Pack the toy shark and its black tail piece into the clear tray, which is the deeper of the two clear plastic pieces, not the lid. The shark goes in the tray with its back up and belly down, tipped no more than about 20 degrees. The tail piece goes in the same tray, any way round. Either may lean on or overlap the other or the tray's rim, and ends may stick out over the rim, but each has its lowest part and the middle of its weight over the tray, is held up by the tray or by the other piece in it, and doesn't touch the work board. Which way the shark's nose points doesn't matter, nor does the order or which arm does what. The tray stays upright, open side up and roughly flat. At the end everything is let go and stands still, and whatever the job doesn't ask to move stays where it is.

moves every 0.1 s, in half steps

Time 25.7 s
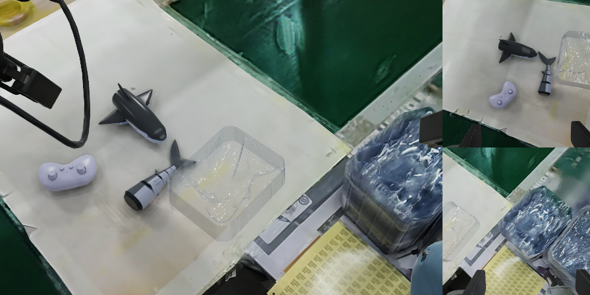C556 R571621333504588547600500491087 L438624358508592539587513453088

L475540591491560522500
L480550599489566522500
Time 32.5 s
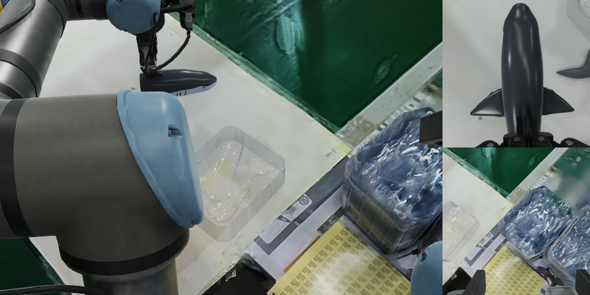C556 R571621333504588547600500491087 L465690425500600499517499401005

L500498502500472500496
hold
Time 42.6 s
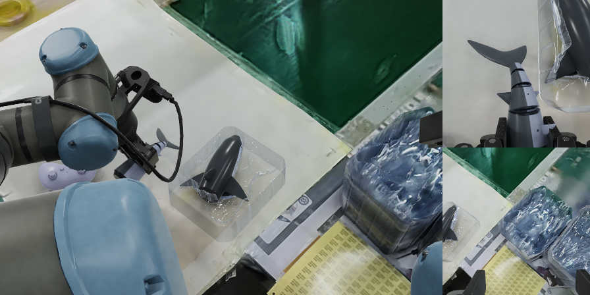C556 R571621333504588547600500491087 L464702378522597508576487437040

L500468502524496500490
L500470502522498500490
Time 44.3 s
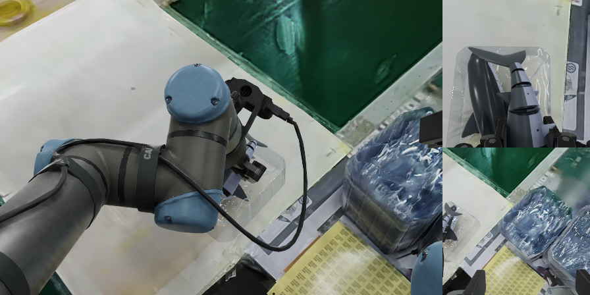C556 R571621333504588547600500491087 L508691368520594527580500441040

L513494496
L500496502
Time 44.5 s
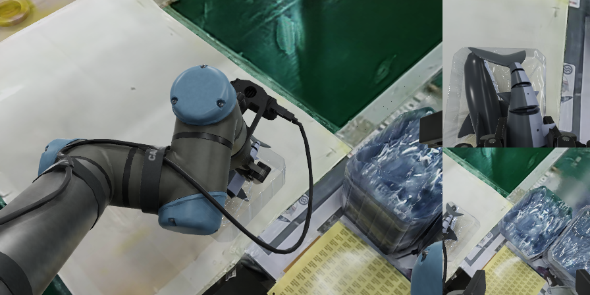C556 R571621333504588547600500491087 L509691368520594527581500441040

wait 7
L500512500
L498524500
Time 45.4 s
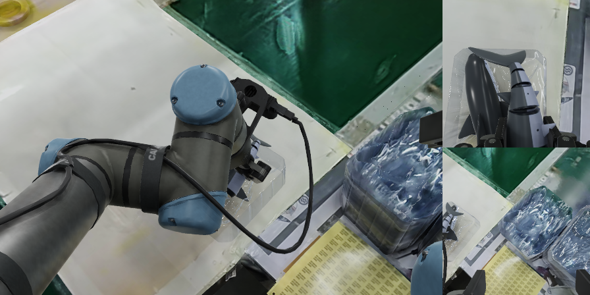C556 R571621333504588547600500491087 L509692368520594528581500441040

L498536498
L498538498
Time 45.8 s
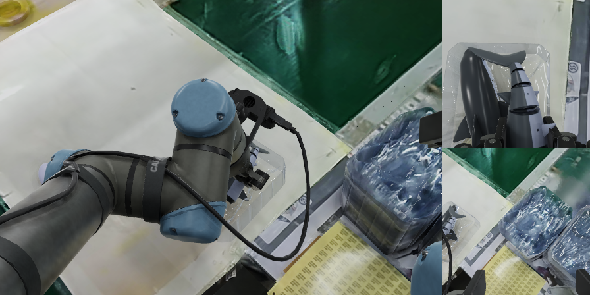C556 R571621333504588547600500491087 L509698368520594528581500441040

L497524494
L494526491
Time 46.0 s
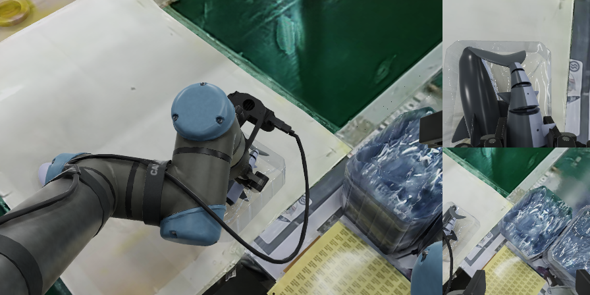C556 R571621333504588547600500491087 L509699368520594528581500441040

L492534489
L492534489
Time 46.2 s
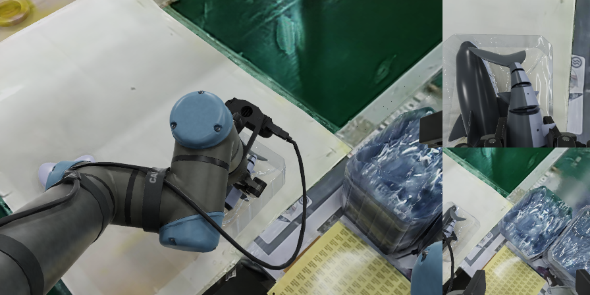C556 R571621333504588547600500491087 L508702367520594528581500441040

L492534489
L492534487
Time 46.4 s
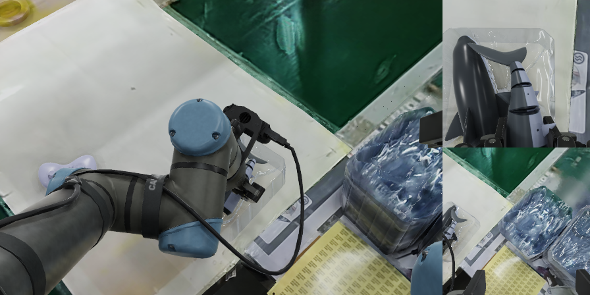C556 R571621333504588547600500491087 L508705366520594528581500441040

L492530489
L495520493500500498514
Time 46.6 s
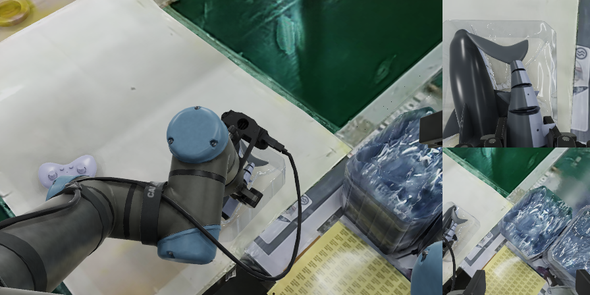C556 R571621333504588547600500491087 L507707365520594528581500441040

L497512496500500498514
L500506498500500500514
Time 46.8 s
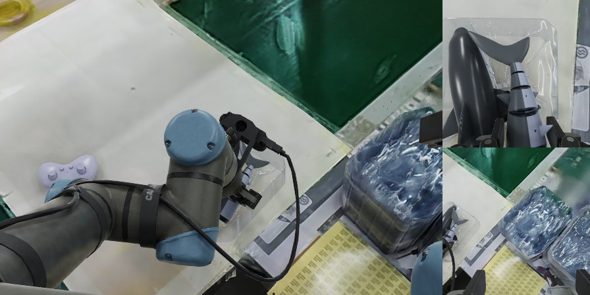C556 R571621333504588547600500491087 L507708365521594528581500441050

L500504498500500500508
hold
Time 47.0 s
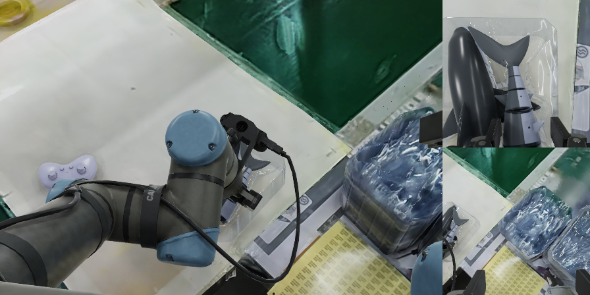C556 R571621333504588547600500491087 L507708365520594528581500441054

hold
L500490498
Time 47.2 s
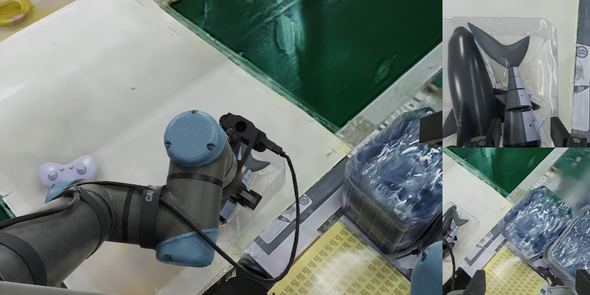C556 R571621333504588547600500491087 L507708365521594528581500441054

L500478498
L500466500
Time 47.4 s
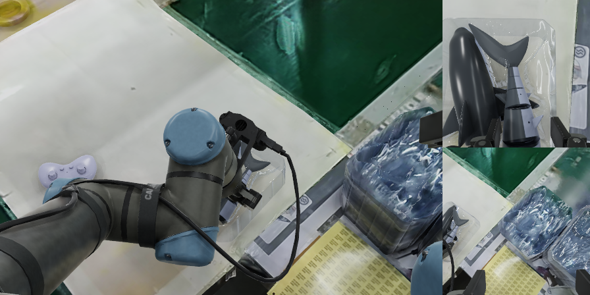C556 R571621333504588547600500491087 L507706365521594527581500441054

L500464502
L500464502500500500535
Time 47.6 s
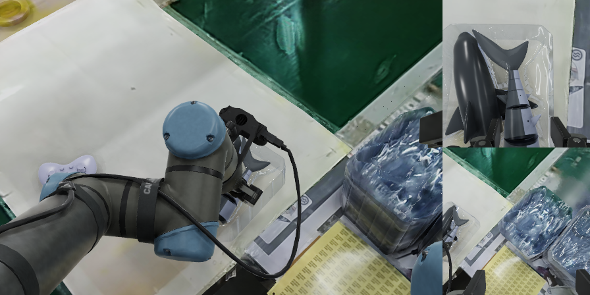C556 R571621333504588547600500491087 L507703365521594527581500441054

L500466500500500500535
L500466502502500500533
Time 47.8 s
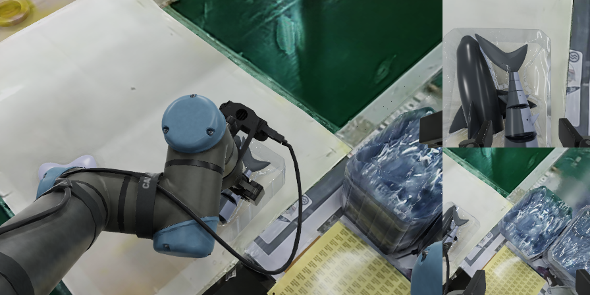C556 R571621333504588547600500491087 L507700365521594527581500441075

L500466502502500500520
L500466502500500500507
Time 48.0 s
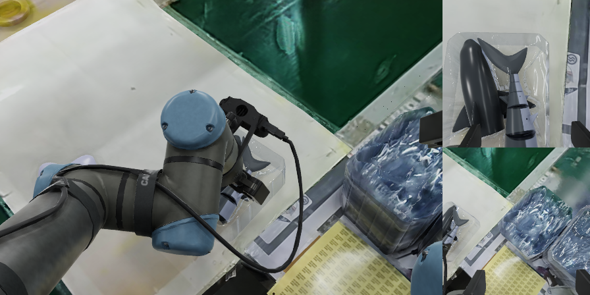C556 R571621333504588547600500491087 L507697365521594528581500441088

L500464500
L500466500
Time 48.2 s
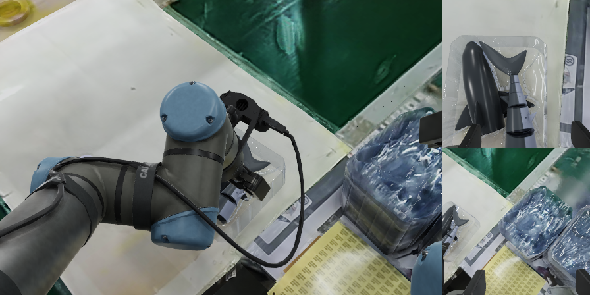C556 R571621333504588547600500491087 L507694365521594527581499441088

L500466500
L500480502
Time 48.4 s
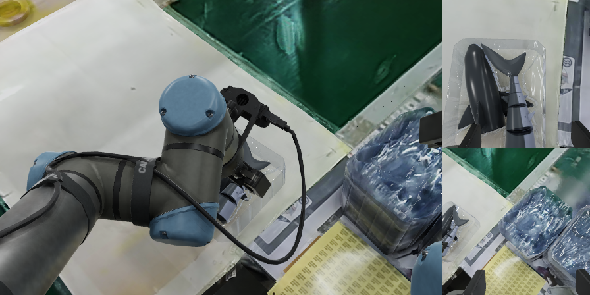C556 R571621333504588547600500491087 L507691365521594527581500441088

L500490502
hold
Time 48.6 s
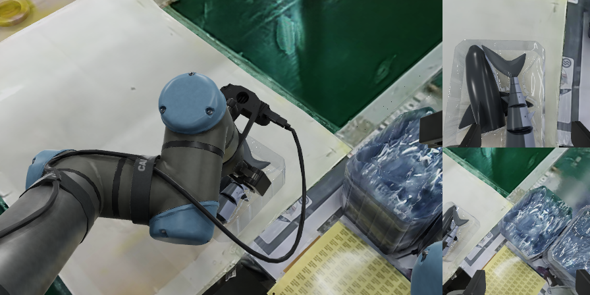C556 R571621333504588547600500491087 L507690365521594527581500441088

hold
hold
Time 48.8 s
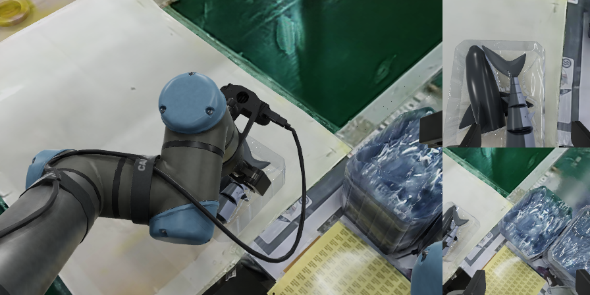C556 R571621333504588547600500491087 L507690365521594528581500441088

hold
hold
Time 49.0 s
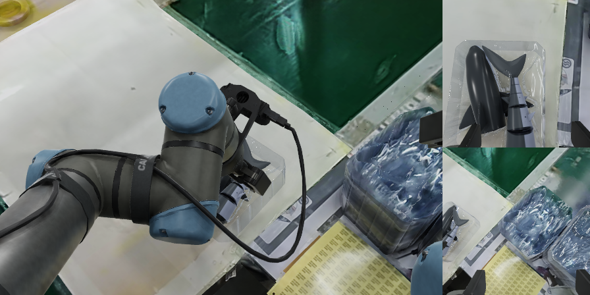C556 R571621333504588547600500491087 L507690365521594528581500441088

hold
hold
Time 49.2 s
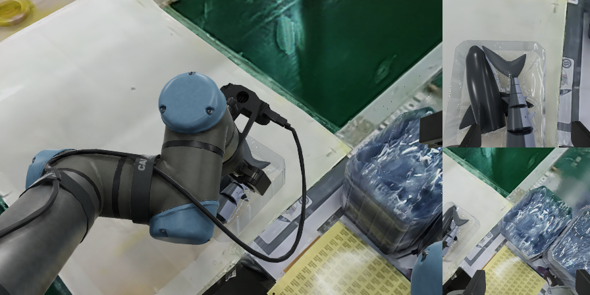C556 R571621333504588547600500491087 L507690365521594528581500441088

hold
hold
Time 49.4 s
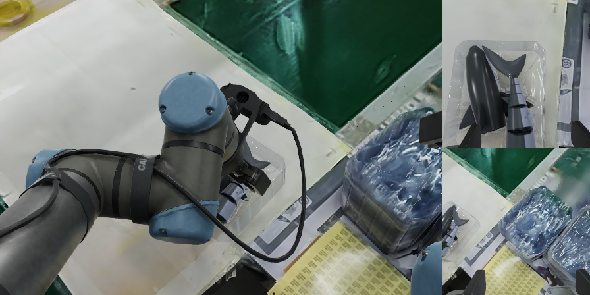C556 R571621333504588547600500491087 L507690365521594528581500441088

hold
hold
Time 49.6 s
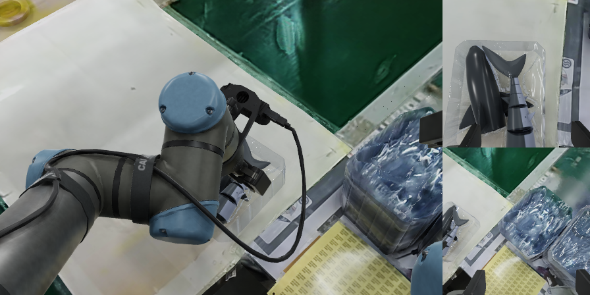C556 R571621333504588547600500491087 L507690365521594528581500441088

done
